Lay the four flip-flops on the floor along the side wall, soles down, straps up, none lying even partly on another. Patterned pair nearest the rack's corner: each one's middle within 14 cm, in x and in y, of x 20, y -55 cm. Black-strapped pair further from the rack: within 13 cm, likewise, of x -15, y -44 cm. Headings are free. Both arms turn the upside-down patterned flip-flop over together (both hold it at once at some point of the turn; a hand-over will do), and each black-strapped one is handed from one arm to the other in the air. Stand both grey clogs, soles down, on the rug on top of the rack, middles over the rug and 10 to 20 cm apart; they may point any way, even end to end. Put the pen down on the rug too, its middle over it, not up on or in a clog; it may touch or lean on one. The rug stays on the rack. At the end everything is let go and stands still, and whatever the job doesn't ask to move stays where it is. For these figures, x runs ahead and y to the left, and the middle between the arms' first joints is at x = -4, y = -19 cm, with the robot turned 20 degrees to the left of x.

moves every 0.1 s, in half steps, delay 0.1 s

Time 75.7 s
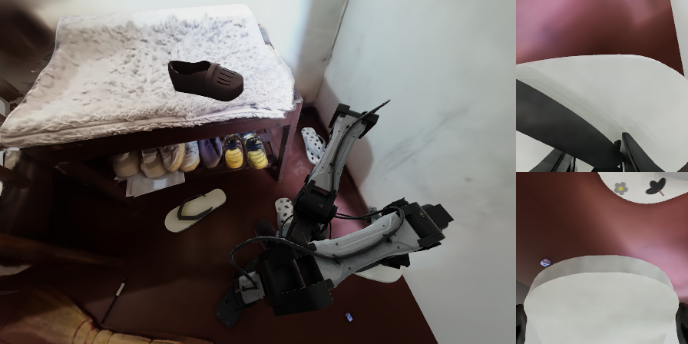C560 R550659270538586466536521591098 L583645261523595479591471471030

R496504501
R496502501
hold
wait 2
R497500500501500501460
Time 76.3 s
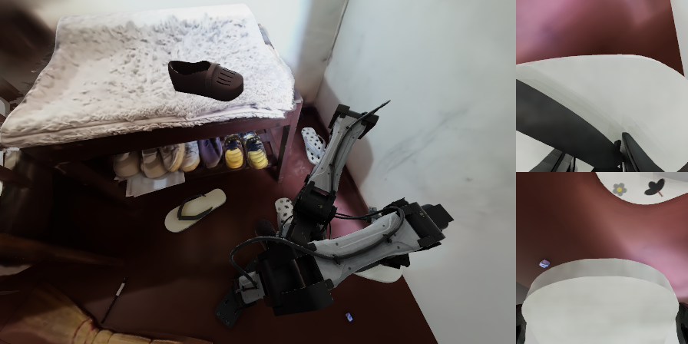C560 R550659270538586466536520591098 L583645261523595479591471471030

R497500500501500501460
R497500500500500500460
R497498500499500501460
R499498499499500501460
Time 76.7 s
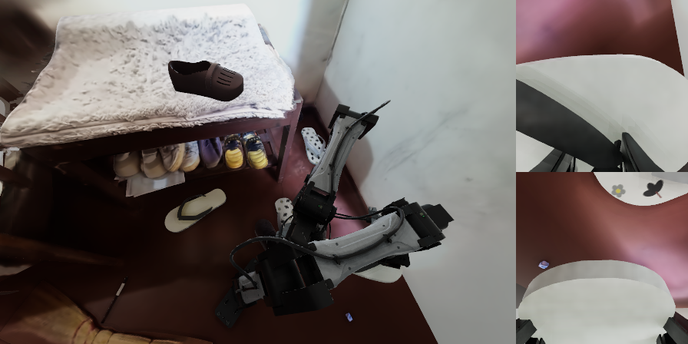C560 R550660270538586466536520591071 L583645261523595479591472471030

R500498500499500501460
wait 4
L500500500500500500540
L500500500500500500540
L499500501500500500534
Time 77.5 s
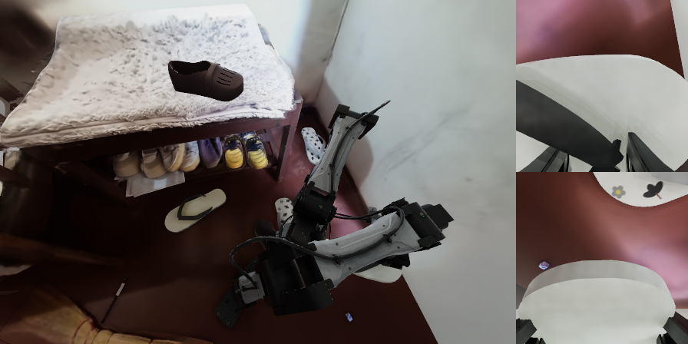C560 R549660270537587467536520591071 L584645261524595479591471471067

R504496499 L497500500501500501505
R504496499
R504496499
R506496498
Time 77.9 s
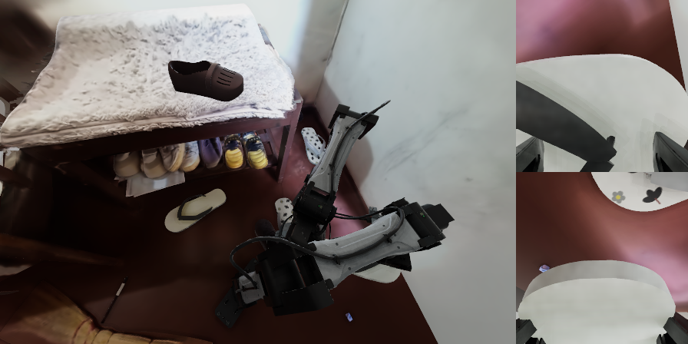C560 R549660270536587467536520591071 L584644261524595479591471471071

R506496498
R504498499 L496490501
R504498499 L493480504
R504498499 L491458508
L488444511
L499430501502498493500
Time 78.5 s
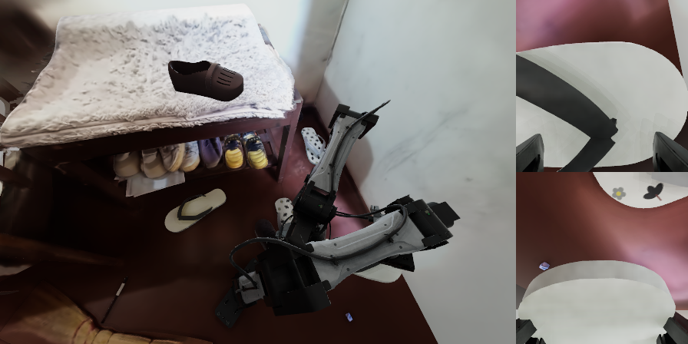C560 R550660270538586466536520591071 L582637261523595479591472470071

L506426489504498489500
R507506496505494503490 L511418458507494481500
R515512492508488506490 L514408429509490474500
R531524486516474515490 L484392415511484467500
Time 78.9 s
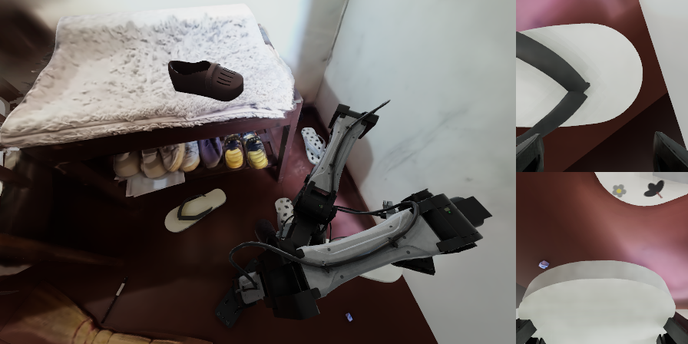C560 R552660270539586467533520592071 L585626255530594482588465468071

R538538482524464524490 L453368426511476458500
R545548476528454534490 L406370463512468460500
R547550469527448543490 L374396491512464468500
R540560470524452543490 L358434530513460478500
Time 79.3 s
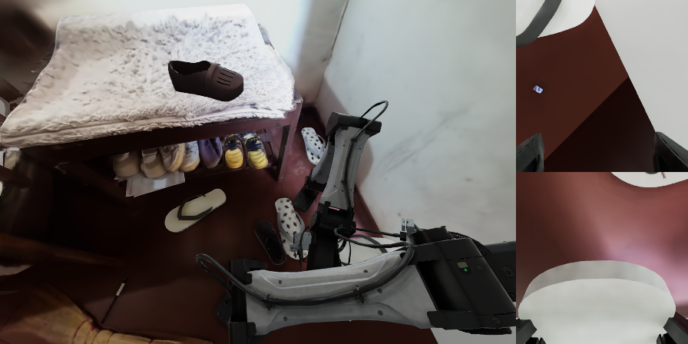C560 R564667268536593489506509599071 L574603244555583491579445471071

R530568473522458542490 L354456552514458485500
R508574479512472535490 L355470575516456488500
R496572480505482527490 L360474589519456488500
R484562488504492520490 L369482603523452490500
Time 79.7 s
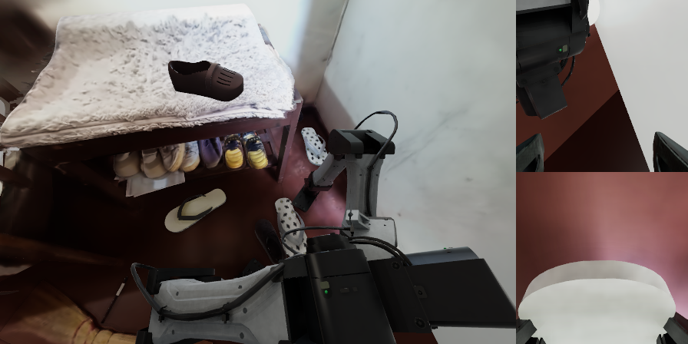C560 R570678264524597500486503599071 L549592252565576508576437482071

R484562506509496516490 L378488603526452496500
R486550515511498512490 L391498600528454505500
R488540513509498510490 L399506594526456512500
R489528512508498509490 L407516585524460518500
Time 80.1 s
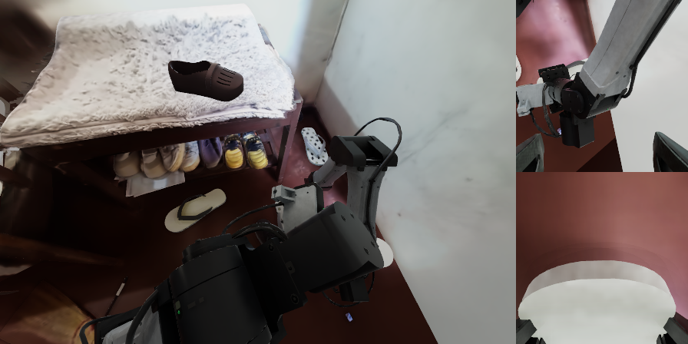C560 R569683263521598501486502599071 L529587269562568539575434497071

R490522509508498509490 L413526577518464524500
R491520511508498509490 L415542567512468529500
R490520509508498509490 L413554561505470533500
R490520509508498509490 L412570557498476534500
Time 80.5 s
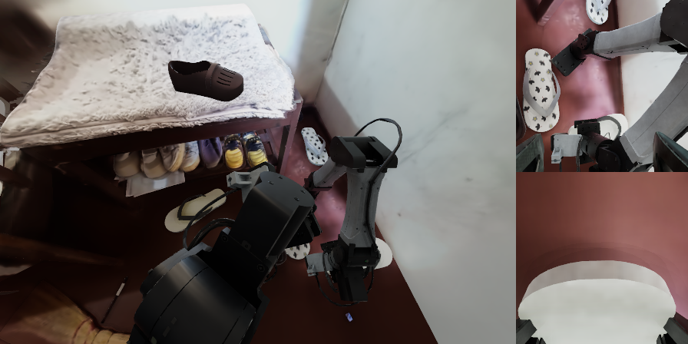C560 R569684264521598501486502599071 L513590283539570560581443514071

R490520509508498509490 L410582555494478535500
R491514508505498509490 L408596552488484535500
R494508505502498506490 L402604549484486533500
R497504503 L392612544481490530500
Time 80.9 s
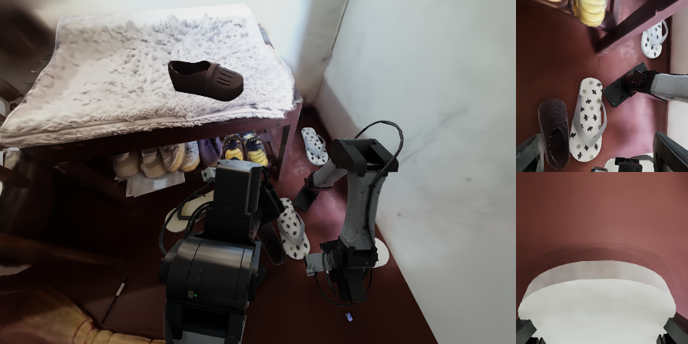C560 R568686265518598504485499599071 L496603293514578561585459533071

L391618540479492527500
L387624533473496524500
L385628527473498521500
L379630517473498518500
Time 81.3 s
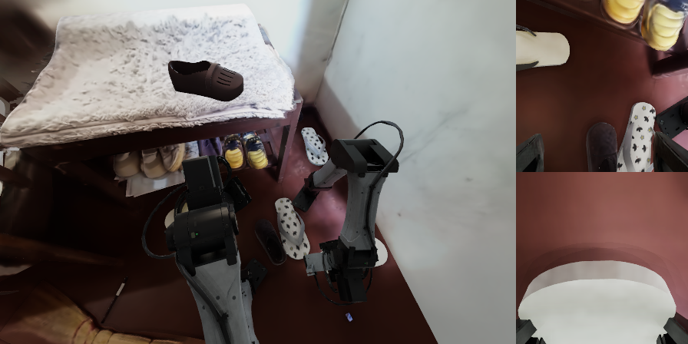C560 R568686265517598504485499599071 L475621302496585553585475546071

L379632508474500515500
L380628497475502514500
L382630490477502513500
L384632480478502511500
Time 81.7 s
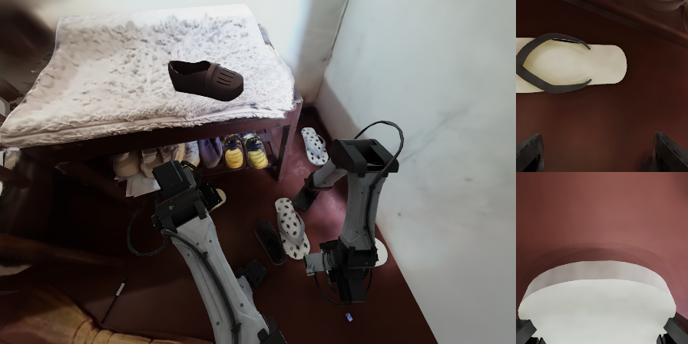C560 R568686265517598504485499599071 L453640305486589544584488552071

L385634473480502510500
L403628469480502507500
L420624470481504506500
L450606477486504502500
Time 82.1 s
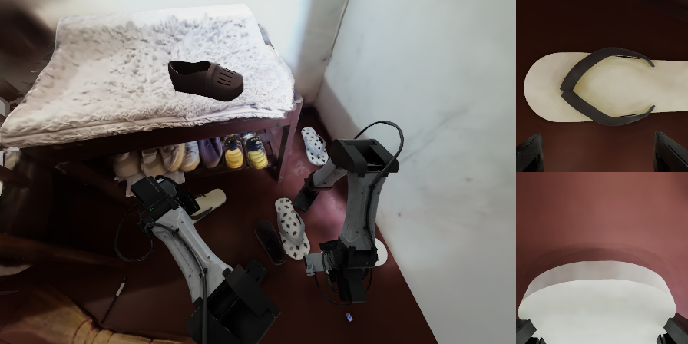C560 R568686265517598504485499599071 L434658305479590539584497554071

L473594481487502498500
L493572483489502496500
L500558484490500495500
L504542480493498495500
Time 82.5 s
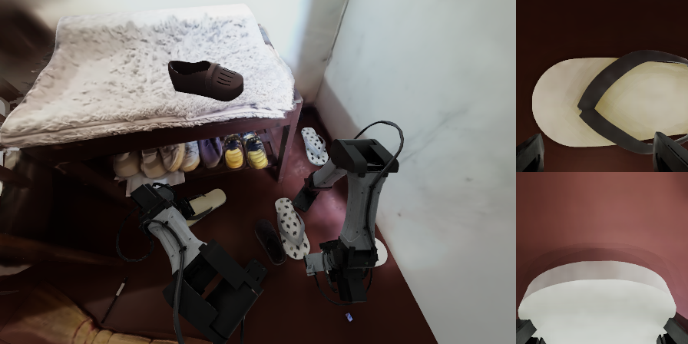C560 R568686265517598504485499599071 L429667306478591537586500552071

L506534479493496495500
L507528478495496494500
L508526479495496494500
L508526479495496494500
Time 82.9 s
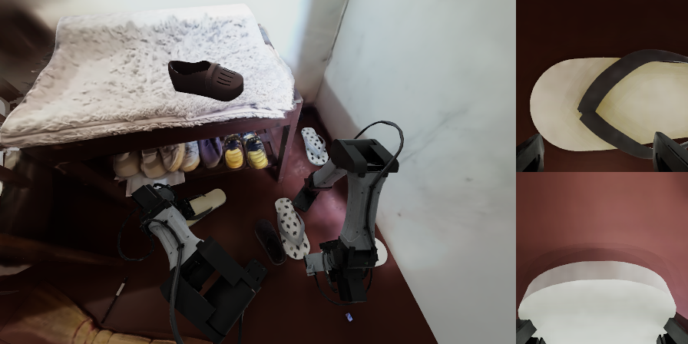C560 R568686265517598504485499599071 L429668306478591536586500552071

L508526479495496494500
L505520482496498496500
L502512490
L500506494
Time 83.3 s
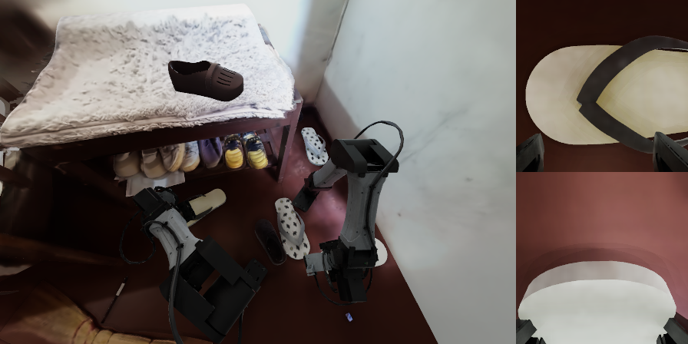C560 R568686265517598504485499599071 L430671303480592534585499553071

hold
hold
hold
hold
R500500500500500500529 L494508505
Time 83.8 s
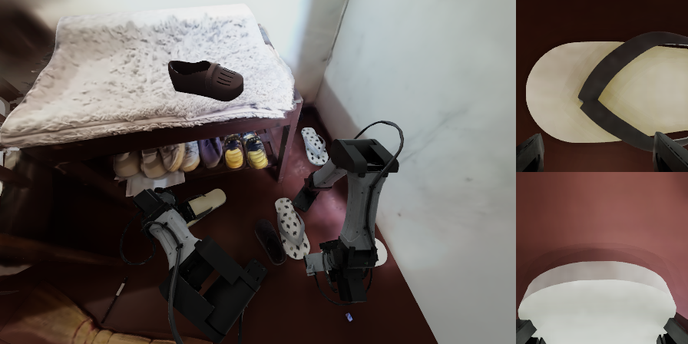C560 R568686265517598504485499599071 L430671303480592534585499553071

R500500500500500500529 L490514509499498501500
R500500500500500500523 L484532515
L480542520
R497490500 L485550522
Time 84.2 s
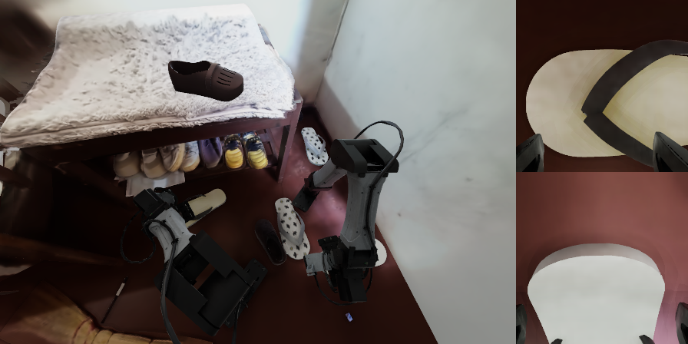C560 R568686265517598504485499599098 L426676305479591534585500553071

R496480498 L490554519497498500500
R492456497 L498542515
R488432489 L501532510
R485412474490500501500 L505516509
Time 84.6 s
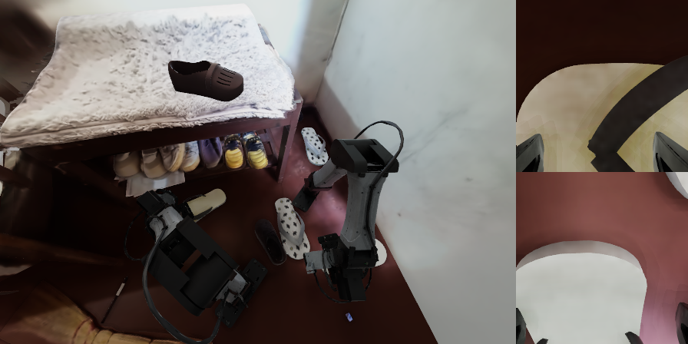C560 R568684268517598511483492598098 L424683307478592533585501553071

R482400465484500500500 L508506509
R481412466484502500500 L509502508
R483428469484502500500 L508500509
R487450477487502501500 L508500509
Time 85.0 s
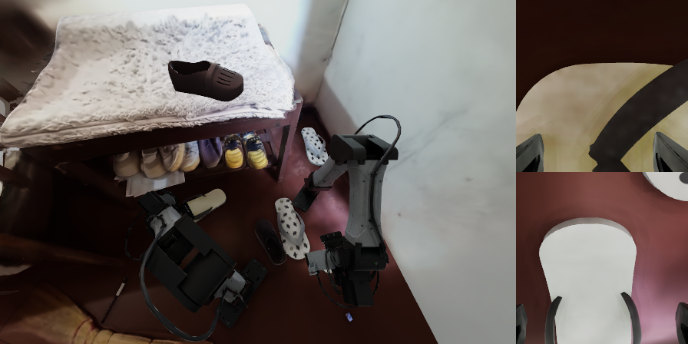C560 R567674266518598510483494598098 L423684307478592533584501554071

R490460480487502501500 L508500509
R491466481487504501500 L507500507
R491466481487504501500 L504500504
R491466481487504501500
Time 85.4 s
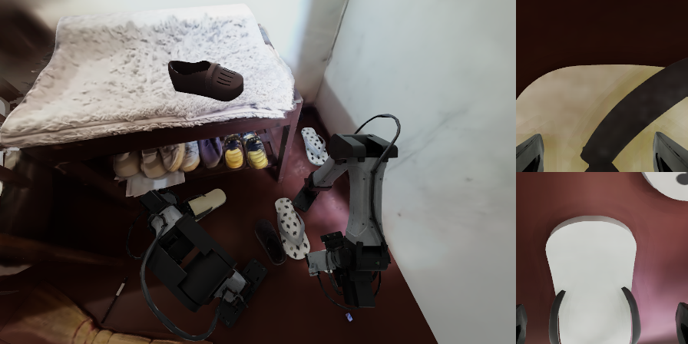C560 R567673266518598509482494598098 L424684308478592533584501554071

R491468481487504501500
R494474484490502501500
R495484491
R497494497
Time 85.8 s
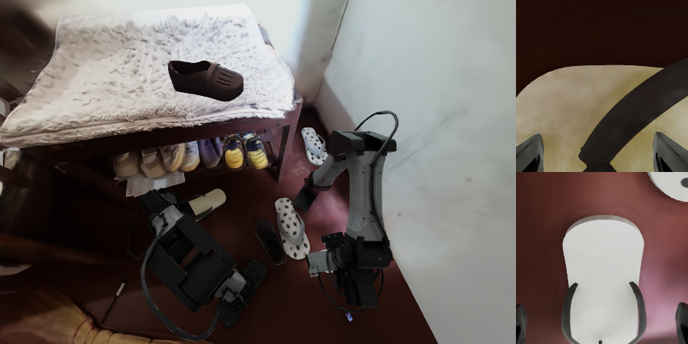C560 R566669264518598504483499599098 L424684308478592533584501554071

hold
hold
hold
L499500501500500500460
L500500500500500500460
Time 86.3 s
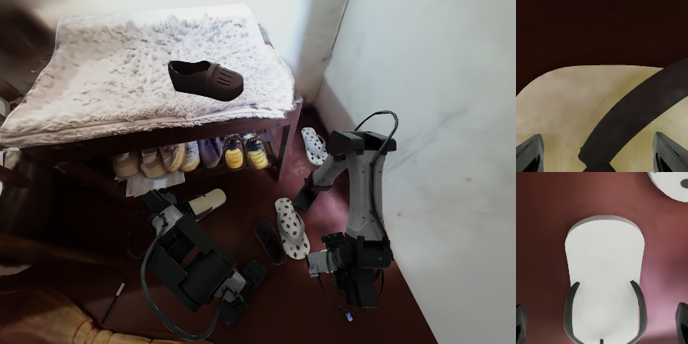C560 R566669264518598504484499599098 L425684308478592533584501554052

L499498501500500500460
L493500495499500501466
L493500495499502501469
L496498498499502501469
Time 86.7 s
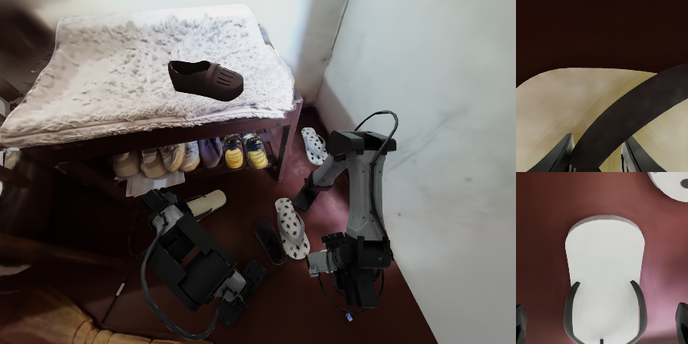C560 R566669264518598504484499599098 L425684309479592533584500554031

L497498500499502501470
hold
hold
hold
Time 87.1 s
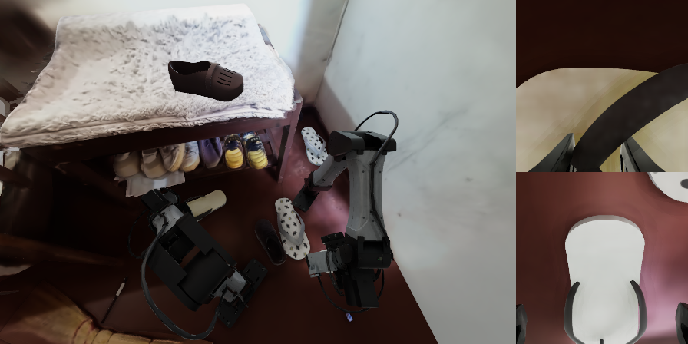C560 R566669264518598504484499599098 L425684309479592533584500553030

hold
hold
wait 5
R512492505499498501500 L497490500
R526482512499494501500 L497482500
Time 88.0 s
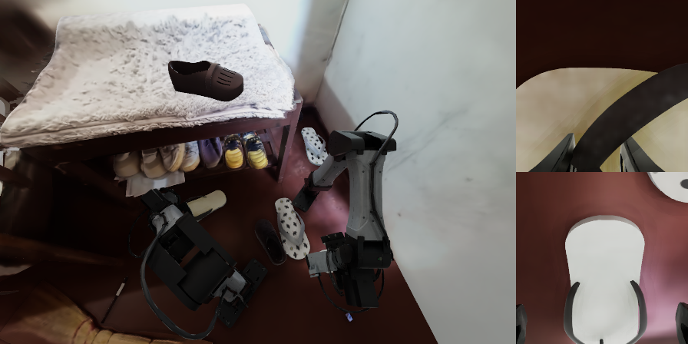C560 R566669264517598504484499599098 L425684308479592533585500553030

R551460524494486502500 L500464503
R575442533491478505500 L501448504503502503490
R582424542486464505500 L521430511505510503490
R579416545484456506500 L538412522508516503490
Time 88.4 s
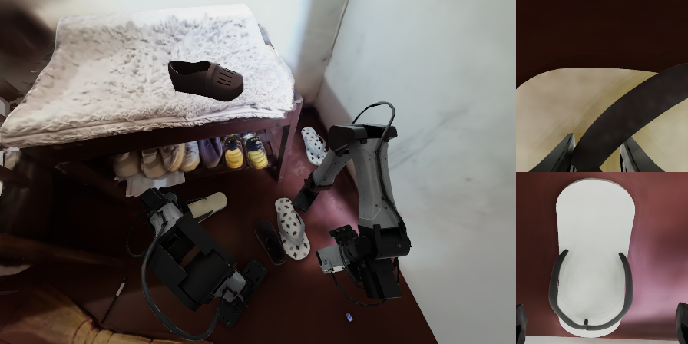C560 R576660270515599503469501595098 L427682305483595526585501552030

R556418536483444507500 L570408540512530505490
R535422525482434510500 L600416556513544502490
R505436509484426512500 L628430560511554501490
R489444499485420513500 L639438564511558498490
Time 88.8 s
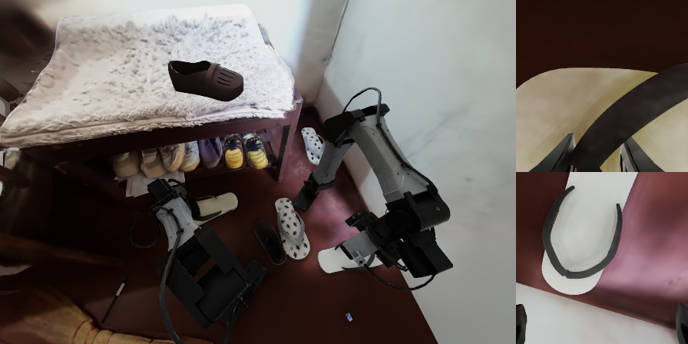C560 R583646275511599500442507581098 L442673309489596526594502533030

R473456494488418513500 L646438563511560498490
R467462489491416514500 L648440559512560495490
R460472488493416514500 L650440549512560495490
R454480484493416514500 L654442538512560495490
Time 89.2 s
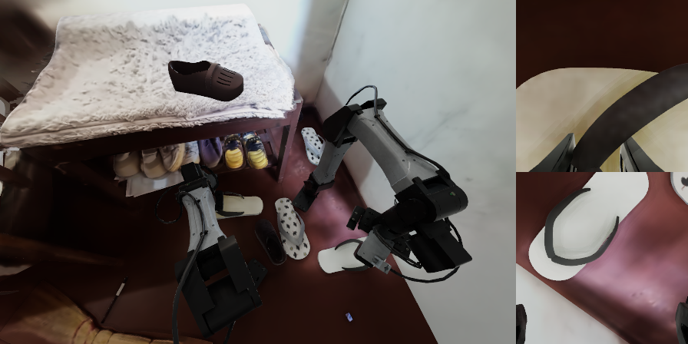C560 R579638275506600497415506552098 L465668316499597525600502497030

R451492484498416515500 L659444522510560494490
R450496486500416516500 L659446511512560492490
R449500484500416516500 L657444497510560491490
R449502481503416516500 L658444488509560489490
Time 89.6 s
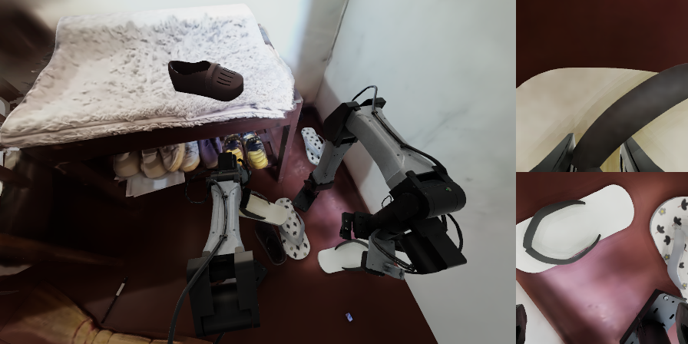C560 R570635273500600494401501516098 L490663316507598521592502461030

R450504483505418514500 L658440480511558488490
R451504484506418513500 L659440474511558485490
R456504486508424512500 L655440464510556484490
R461504489508430512500 L651440460508554482490
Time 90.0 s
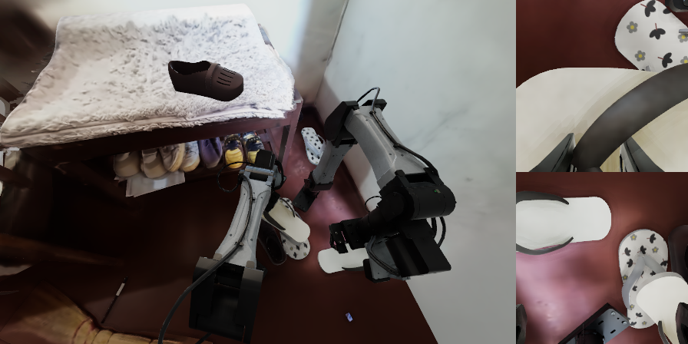C560 R562634271496600493402494479098 L514657312514597517573502431030

R471506491508444509500 L636446457505548482490
R478506493509456508500 L622452456504542483490
R489508494508472503500 L593464463501532483490
R496510493507484502500 L574474469498524486490
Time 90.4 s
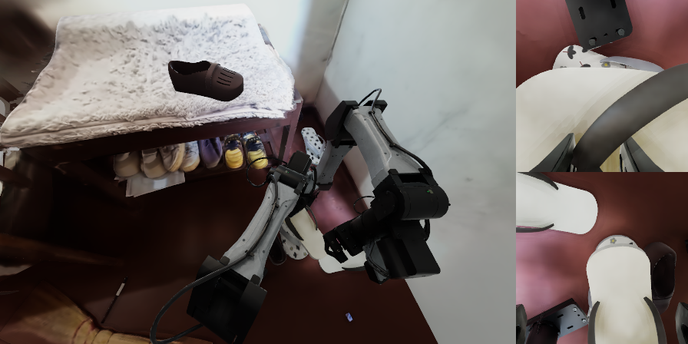C560 R558633270493599493410490457098 L532651306522596516552502415030

R500512494506492500500 L547482480497512487490
R500512494506496500500 L533486486498506489490
R502512496506498498500 L523486490498502489490
R502512496506500498500 L523486490498500489490
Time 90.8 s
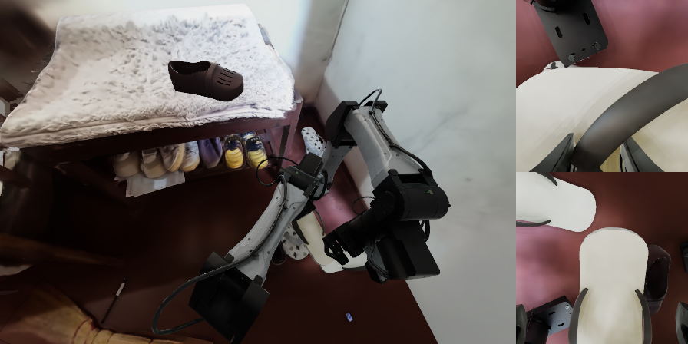C560 R557633270492599494412490453098 L535651304523596514547502412030

R502510496 L522486491498500489490
R503506497 L522486491498500489490
L517488493498500489490
L513490494498498491490
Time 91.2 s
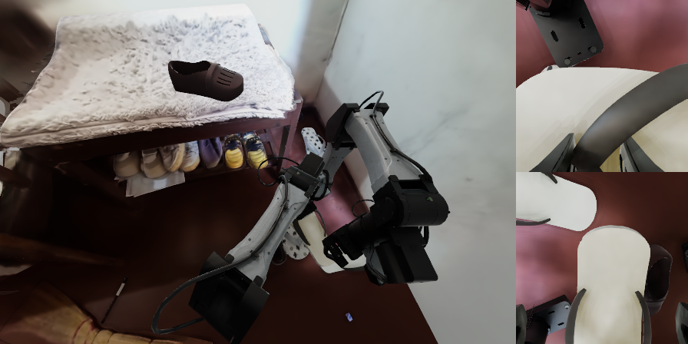C560 R557634270492600495412491453098 L537650303525596513546500411030

L509492498500498494490
L506492500
L501494501
L500494503
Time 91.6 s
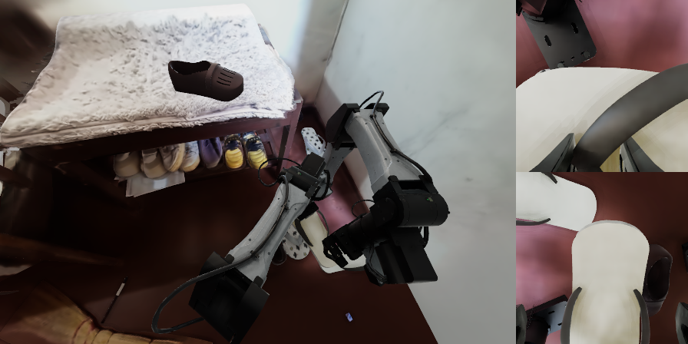C560 R557634270492600496412491453098 L538650303527596512547498412030

L499494501
L499494501
L499496501
hold
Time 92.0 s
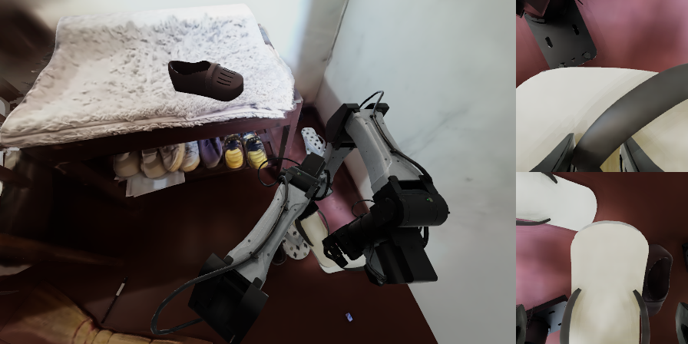C560 R557634270492600496412491453098 L538649303527595513547498412030

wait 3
R496512498
R492524497497502500500
R487548498499506499500
R487566503501506499500
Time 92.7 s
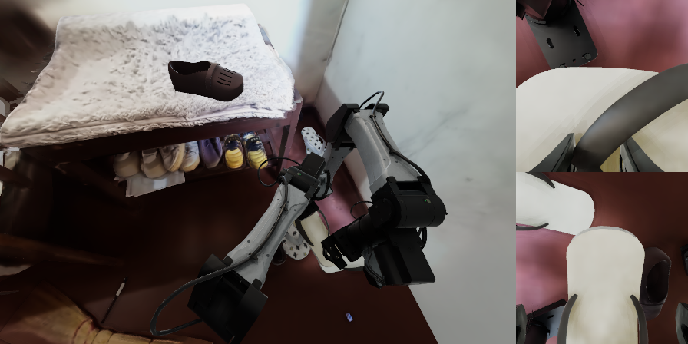C560 R556637268493600494411491455098 L538649303528595513547498412030

R491552511
R492542512500502500500
R495538510
R495540512
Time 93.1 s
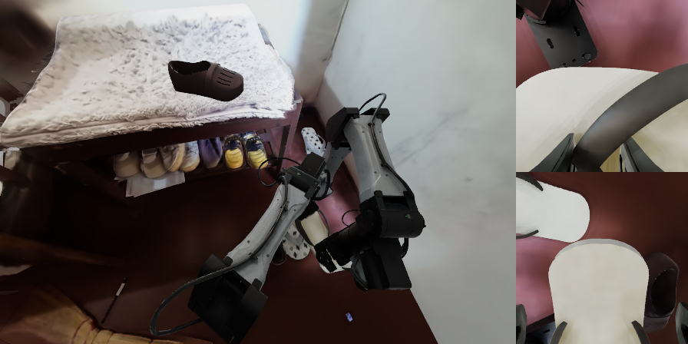C560 R554645267493600495410491458098 L538649303528595513547498412030

R498526513
R498522513
R499520511
R499524511499498499500
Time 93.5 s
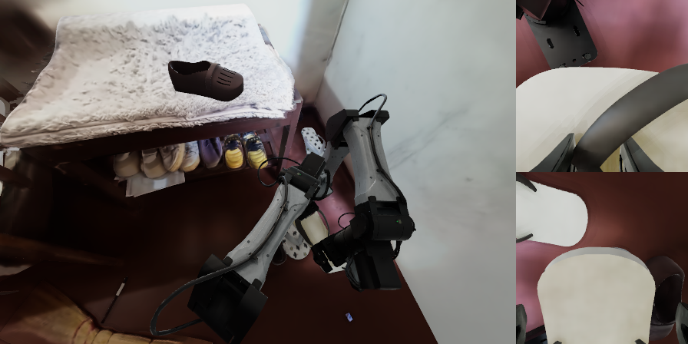C560 R554649267493600495409491458098 L538649303527595513547499412030

R499522511
R499516511
R501518513
R501520513
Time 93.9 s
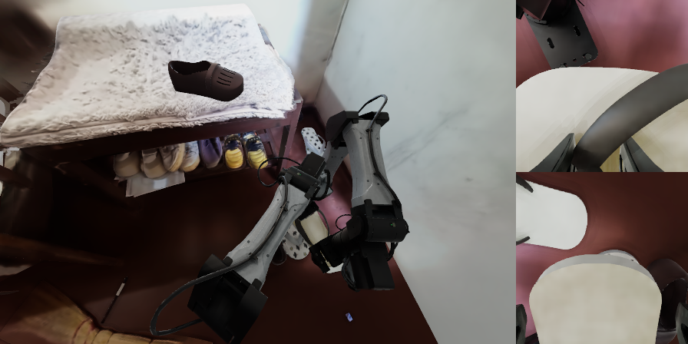C560 R554652267494600495409492459098 L538649303527595513547499412030

R501516513
R501508513
R501504510
R501504510
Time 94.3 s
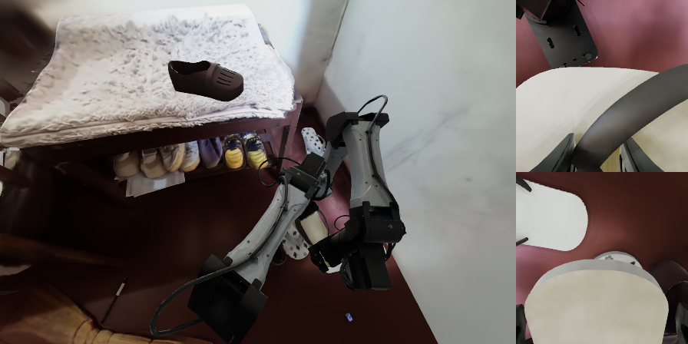C560 R554653267494600495409492459098 L538649303527595513547499412030

R501504510
R501504510
R501502510
R500502506
hold
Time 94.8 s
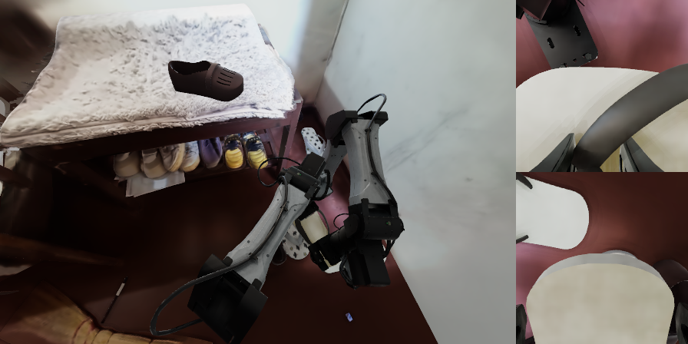C560 R554653268494600494410492458098 L538649303527595513547499412030

hold
hold
hold
hold
R500500500500502500460
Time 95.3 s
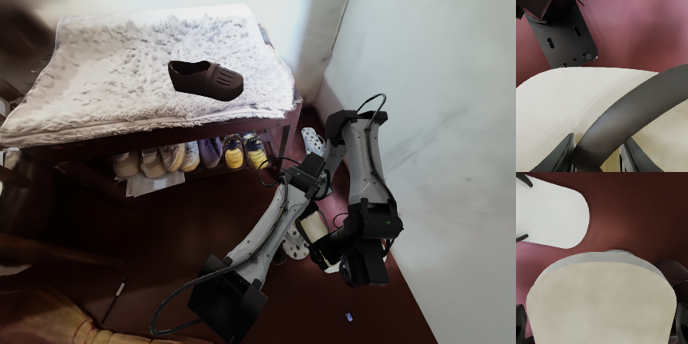C560 R554654269494600494410492457098 L538649303527595513547499412030

R500500500500502500460
R500500500500500500460
R503500500500500500460
R503500500500500500460
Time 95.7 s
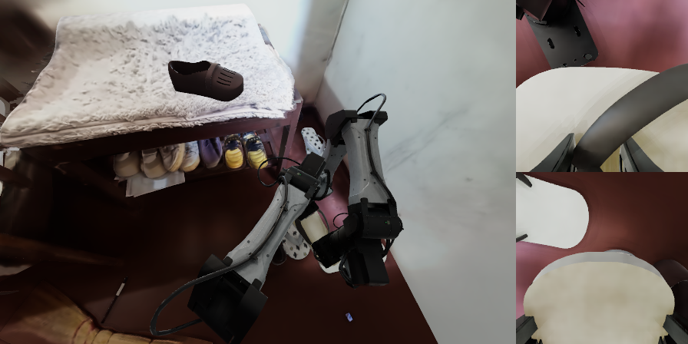C560 R553654269494600494410492458071 L538649303527595513547499412030

R503500500500500500460
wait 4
L500500500500500500540
L500500500500500500540
L500500500500500500534
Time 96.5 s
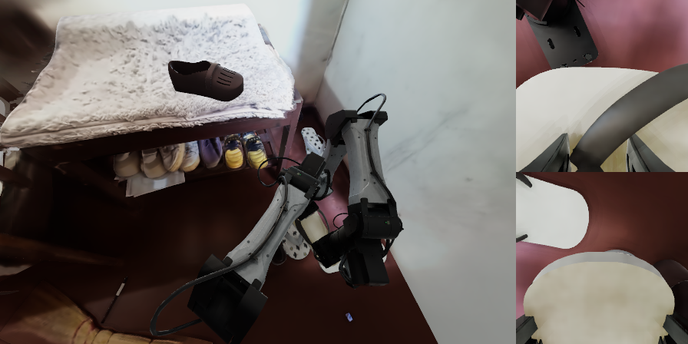C560 R554654269494600494410492458071 L538649303528595514547499412067

L500502500499500501505
hold
hold
hold
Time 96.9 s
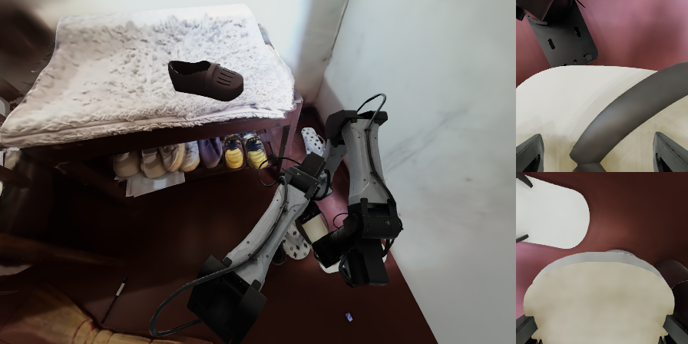C560 R554654269494600494410492458071 L538649303528595514547499412071

hold
L497492500
L495482497
L490458498
L486438502503498497500
R495500488496508501490 L467426502504490496500
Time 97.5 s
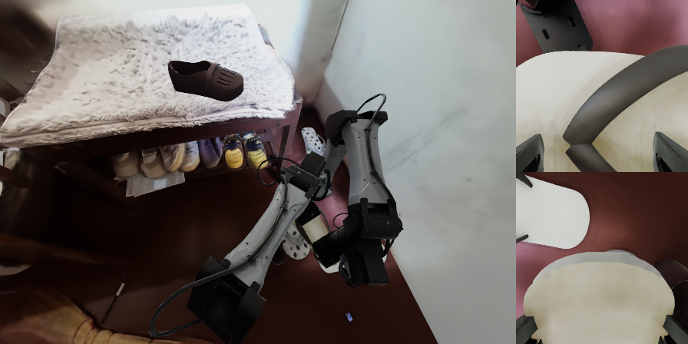C560 R554654269494600494410492458071 L536645301525596510547497412071

R496504477493516501490 L450422504505482493500
R491508457489532499490 L419434502503464495500
R491514444485544498490 L401446502500448494500
R491520441485560495490 L386464494499434496500
